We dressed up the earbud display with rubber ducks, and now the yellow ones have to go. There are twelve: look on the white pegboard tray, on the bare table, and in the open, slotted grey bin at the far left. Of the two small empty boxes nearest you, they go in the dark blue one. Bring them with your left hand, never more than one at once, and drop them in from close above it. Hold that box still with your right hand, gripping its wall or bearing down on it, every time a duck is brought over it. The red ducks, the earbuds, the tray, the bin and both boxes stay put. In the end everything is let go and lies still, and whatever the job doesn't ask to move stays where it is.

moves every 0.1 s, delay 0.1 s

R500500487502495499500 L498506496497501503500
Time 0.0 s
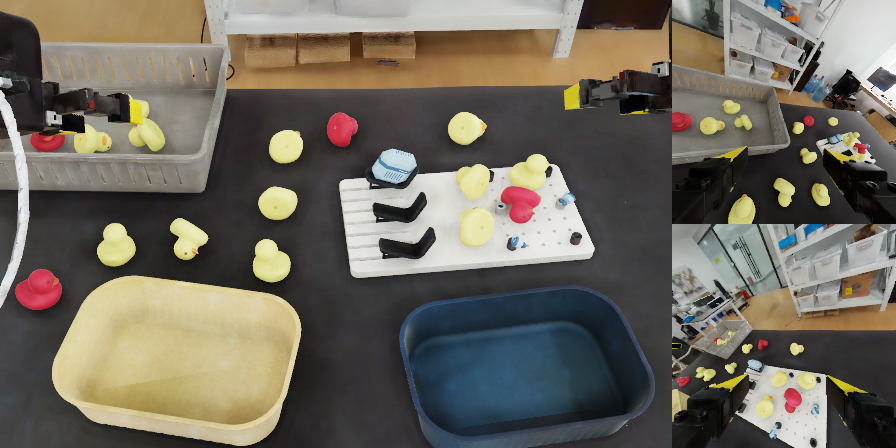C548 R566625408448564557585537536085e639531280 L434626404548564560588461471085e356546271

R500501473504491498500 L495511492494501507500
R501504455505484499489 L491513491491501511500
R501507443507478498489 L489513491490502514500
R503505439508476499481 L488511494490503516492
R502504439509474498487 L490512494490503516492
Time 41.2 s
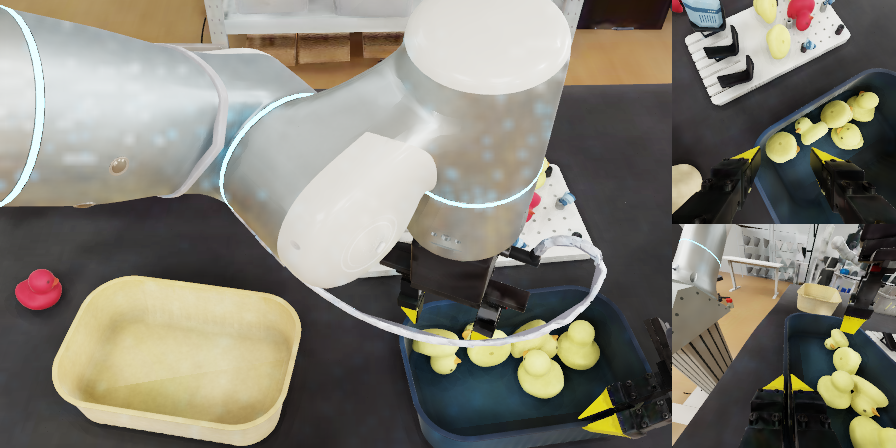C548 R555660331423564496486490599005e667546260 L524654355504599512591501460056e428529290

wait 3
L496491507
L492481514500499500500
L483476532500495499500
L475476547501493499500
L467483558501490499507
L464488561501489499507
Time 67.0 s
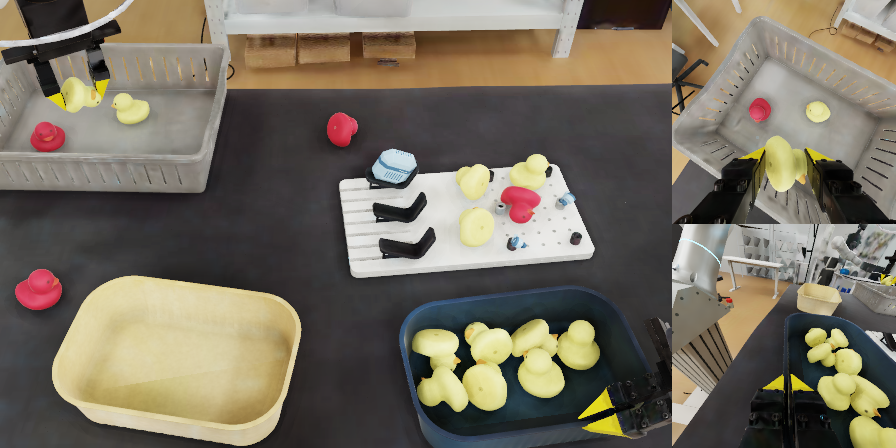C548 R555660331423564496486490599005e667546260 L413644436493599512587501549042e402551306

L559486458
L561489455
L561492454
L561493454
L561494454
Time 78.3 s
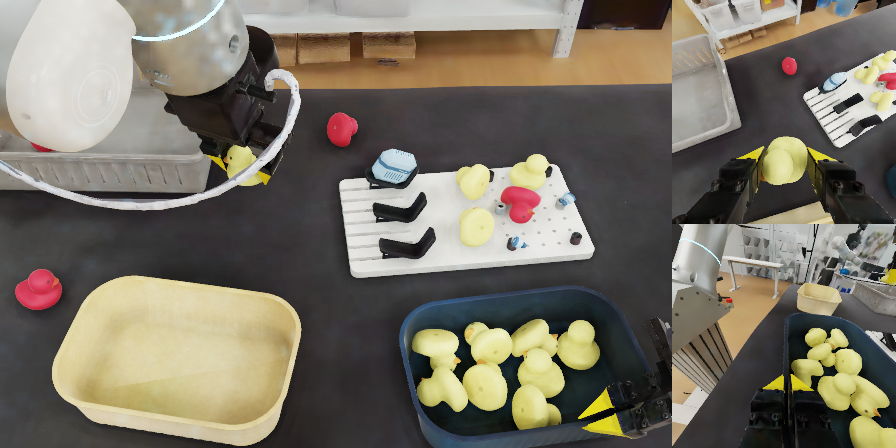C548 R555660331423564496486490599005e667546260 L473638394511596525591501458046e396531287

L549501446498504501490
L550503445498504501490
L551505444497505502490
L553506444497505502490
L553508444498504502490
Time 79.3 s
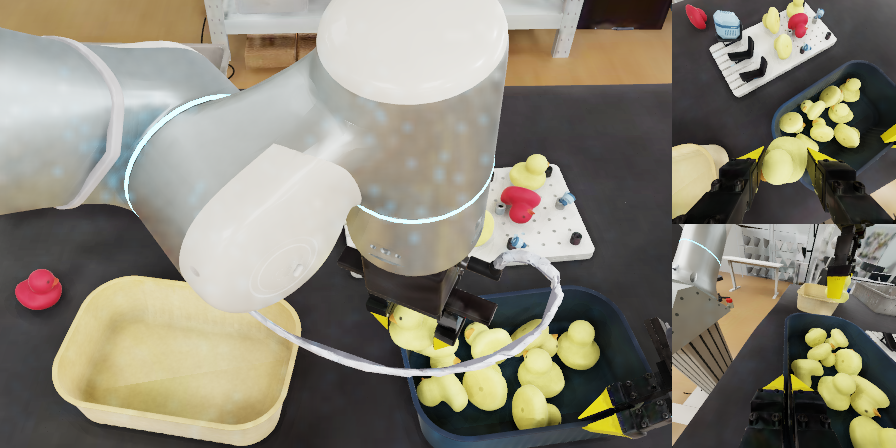C548 R555660331423564496486490599005e667546260 L517645345508598516589501454046e416523281

L526526470499503501490
L514526482499503501490
L506514493499501501515
L501506497499501501515
L500501500500500500512
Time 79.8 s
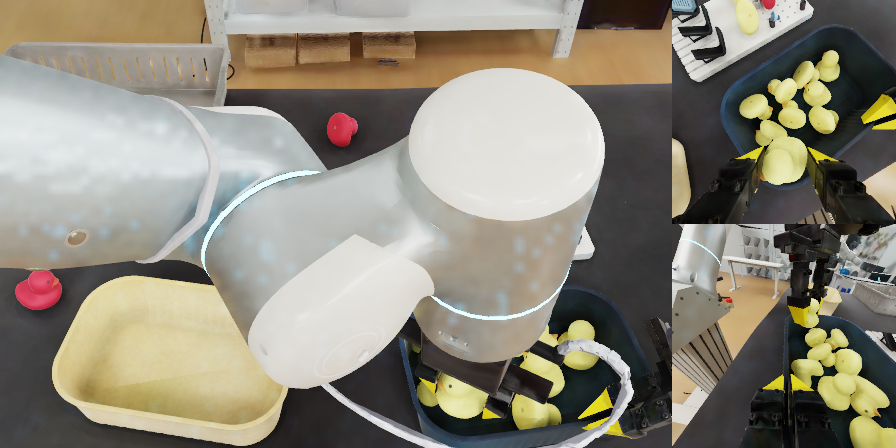C548 R555660331423564496486490599005e667546260 L526654335507599515587501451052e426524284

hold
hold
hold
hold
L502490506500501500500
L502480512499502500500
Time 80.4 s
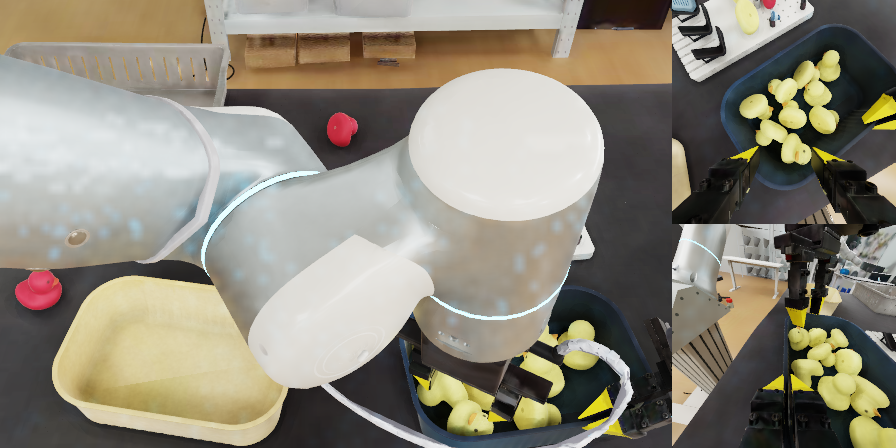C548 R555660331423564496486490599005e667546260 L526654335507599515587501450059e426524284

L507472532500507499500
L510471549501511499500
L510478561500513499511
L511485565499515499511
L511492566499515499513
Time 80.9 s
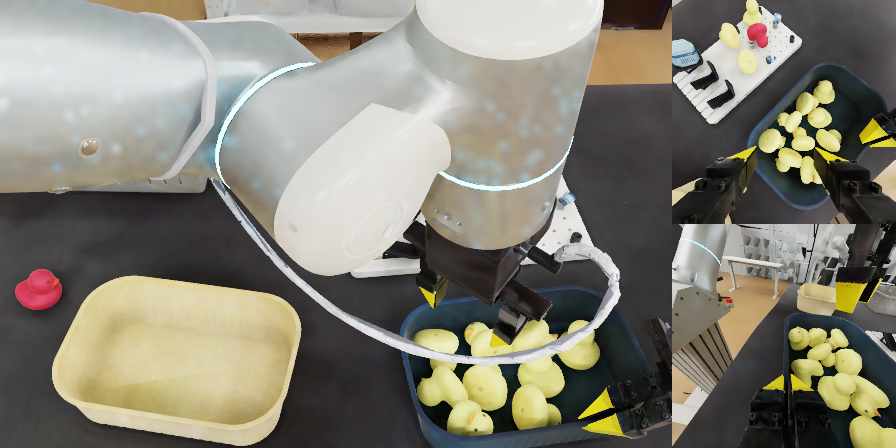C548 R555660331423564496486490599005e667546260 L528643353508599512574502433066e425528288

L512495567499515499508
L512500566498515499500
L513503567498515499500
L513510563499512499500
L514515558499510499500
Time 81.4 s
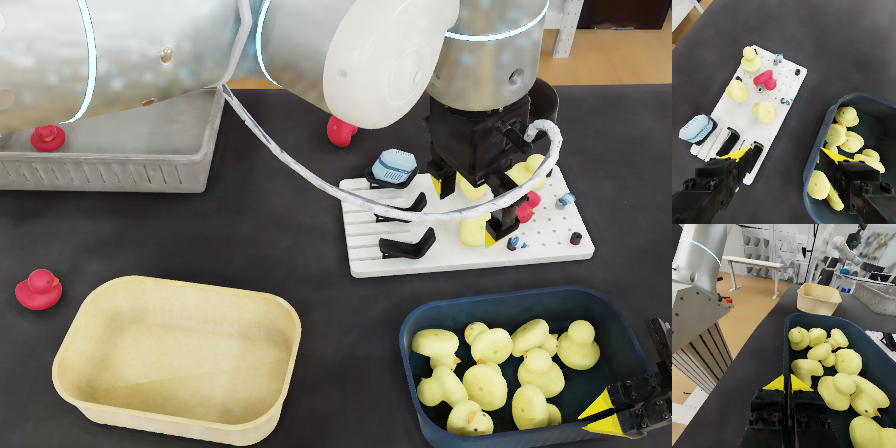C548 R555660331423564496486490599005e667546260 L532641383510599507550501413076e430542302

L512522539499507499500
L510525524
L506518508
L503509502
L502502501
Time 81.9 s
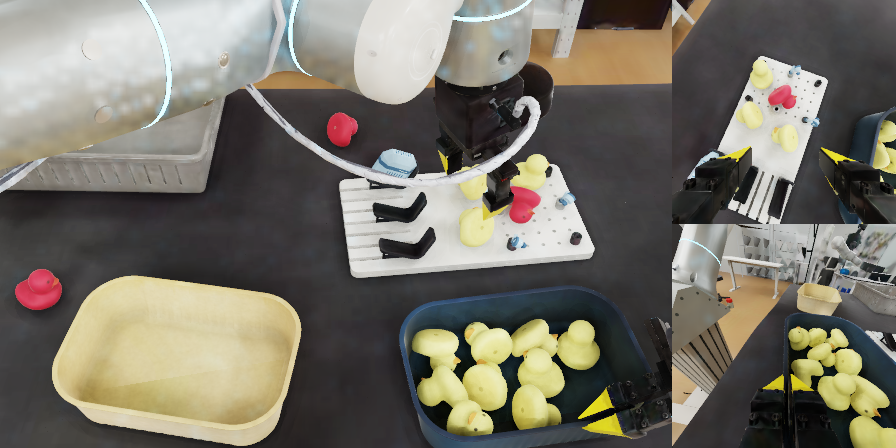C548 R555660331423564496486490599005e667546260 L535649397512599506543500410076e438555310

hold
hold
hold
hold
hold
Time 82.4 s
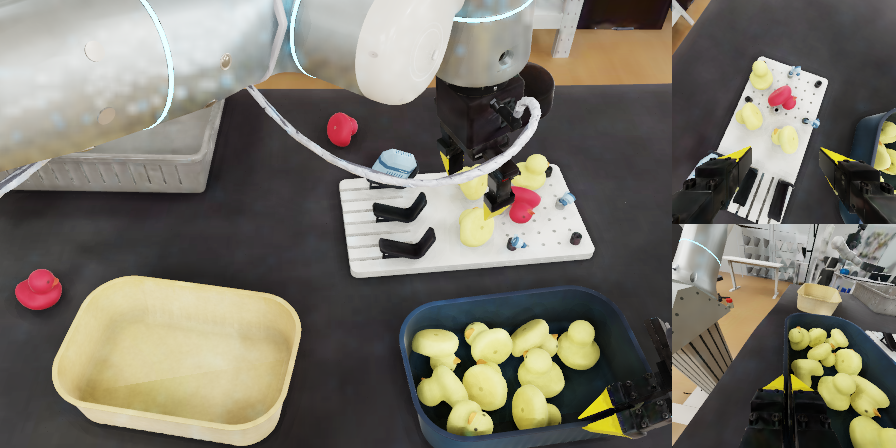C548 R555660331423564496486490599005e667546260 L535649397512599506542500409076e438556311

hold
L502516500500501500500
L504532501
L503541499
L502541499
L500530500
L499522500
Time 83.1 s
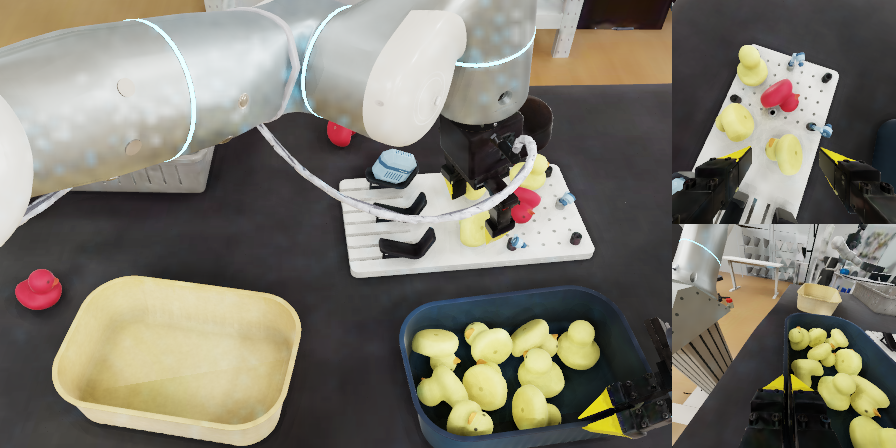C548 R555660331423564496486490599005e667546260 L538661398513599506541500409076e440561313

L499512501500500500460
L498505501500500500460
L498502500500500501460
L498501500500500501460
L498501500500500501460
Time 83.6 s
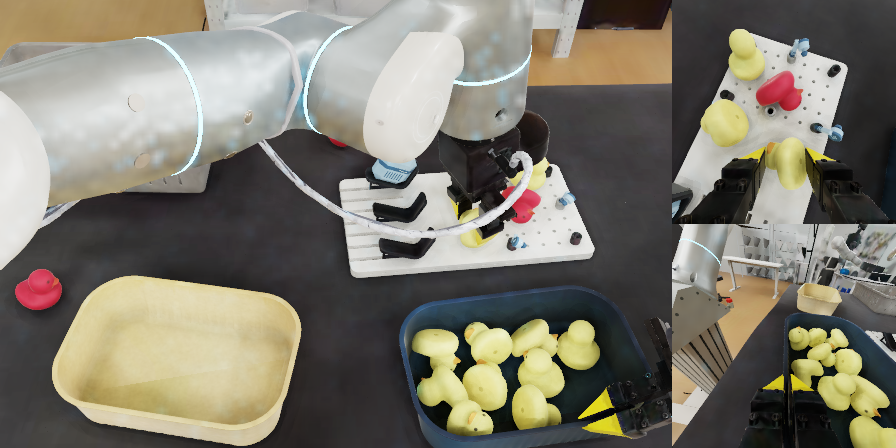C548 R555660331423564496486490599005e667546260 L538665398513599506541500409042e441564314

L498501500500500501460
L498501500500500500460
L499487499
L498472499
L498458500
L499449502
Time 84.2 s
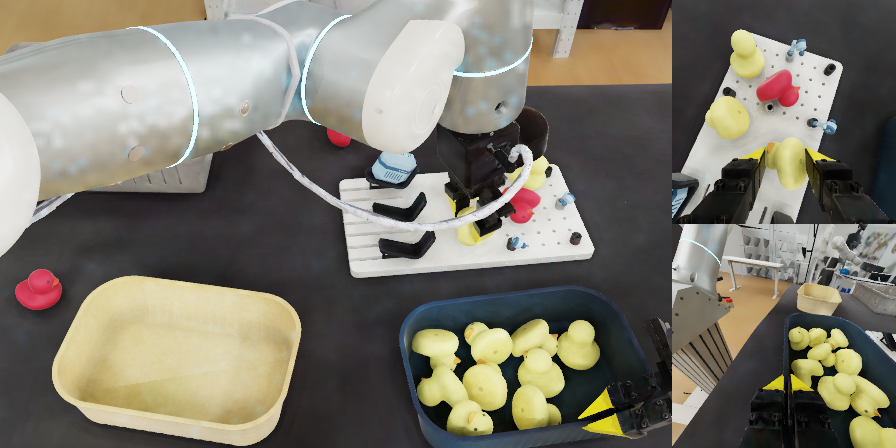C548 R555660331423564496486490599005e667546260 L536661397511599504541499409042e440562313

L501464502
L503480502
L502494500
L502497500
L502497500
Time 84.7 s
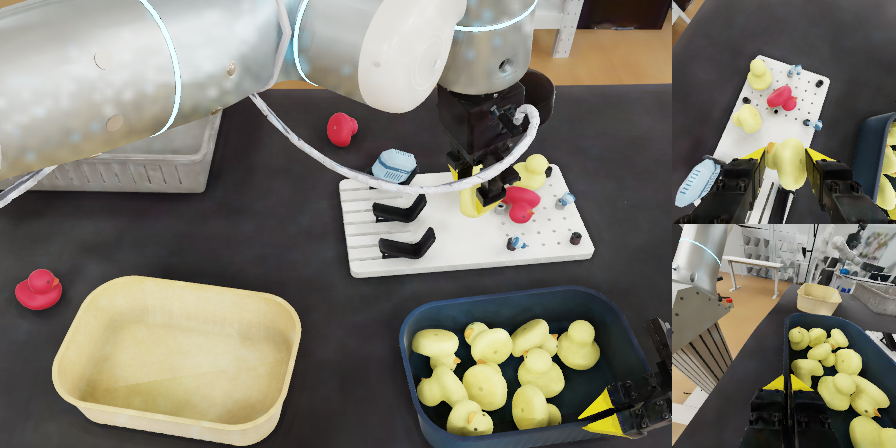C548 R555660331423564496486490599005e667546260 L536651398512599506541500409042e439557311

L501497500
L501498500
hold
hold
hold
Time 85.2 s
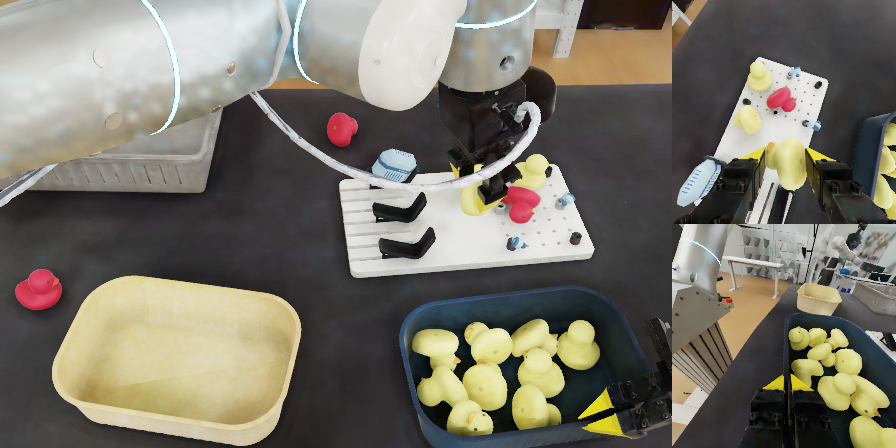C548 R555660331423564496486490599005e667546260 L536650398513599506541500409042e439556311

L504492490498502500490
L508484480497504500490
L517479462494508498490
L523480447492511497490
L525486438490513496490
L525490434488515496490
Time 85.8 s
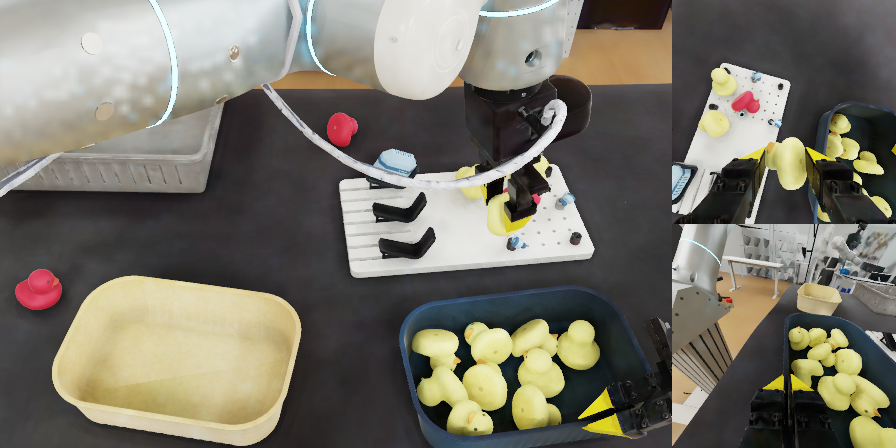C548 R555660331423564496486490599005e667546260 L543644382515599494530490405042e438552309

L525496433488515496490
L526501435488514496490
L522512441489513497490
L519523449491511498490
L510529466494506499490
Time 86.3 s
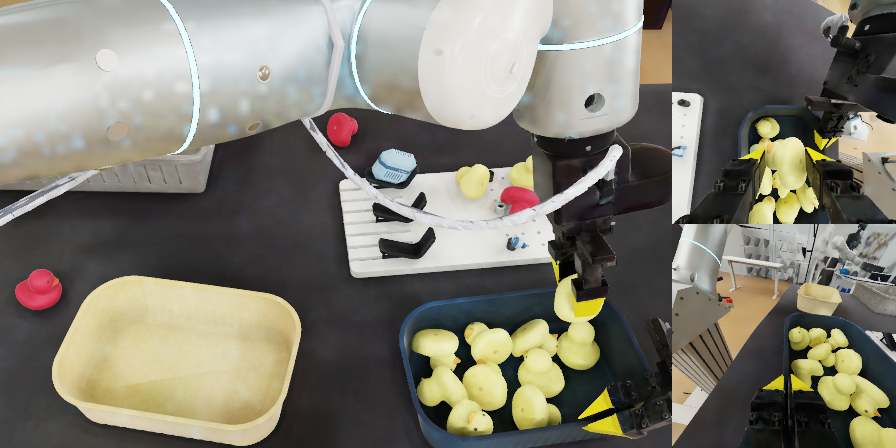C548 R555660331423564496486490599005e667546260 L555643352518594472505471405042e438552309

L504528482496503500490
L499517494498501500515
L499507499499500500515
L499503500500500500513
L499502500
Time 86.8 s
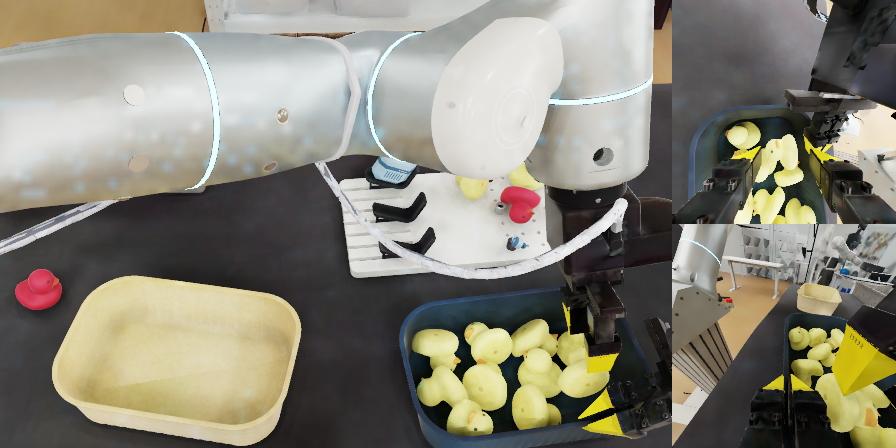C548 R555660331423564496486490599005e667546260 L557650345517593467500467406055e439555311

L499502500
L499502501
hold
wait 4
L498489508
L495479516501500501500
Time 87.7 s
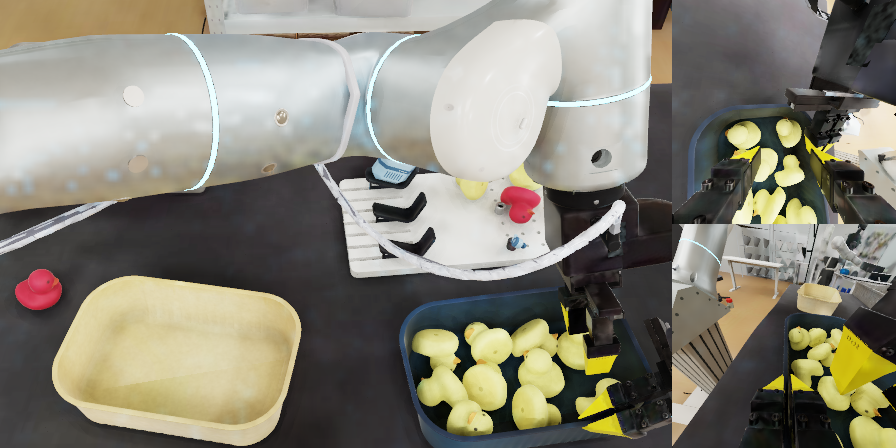C548 R555660331423564496486490599005e667546260 L557651345517593467500466406056e439555311

L490474538507498501505
L486474555511498500505
L481480565513498501511
L478486570514497501509
L479491569514497501512
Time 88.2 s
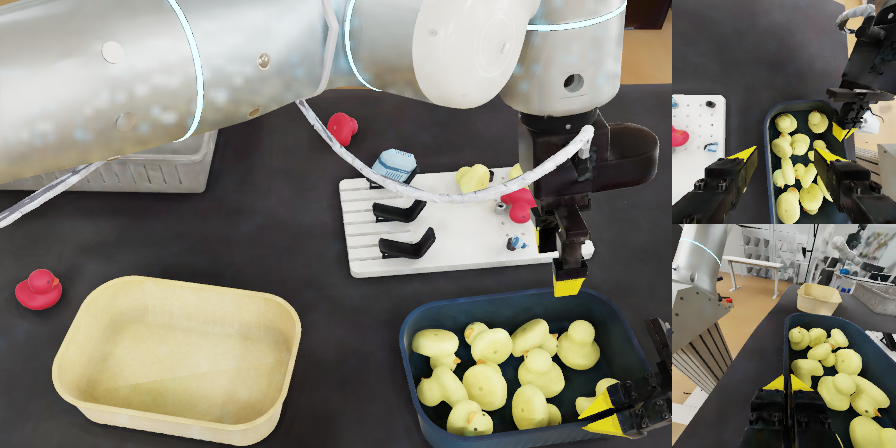C548 R555660331423564496486490599005e667546260 L550642367516597480501480402066e439554309

L479495568515497502508
L480501567514498502505
L480504566513498502500
L482511564512497502500
L482518560511497501500
